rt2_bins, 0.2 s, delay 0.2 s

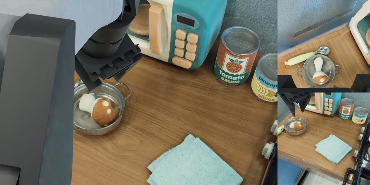R 336 113 103, 21 37 -90, 90 -43 4, 38. Camera 2 -112 624, 53 27 -81, 45 -89 0

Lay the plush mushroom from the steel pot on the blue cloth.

0 128 130 124 126 130 135 119
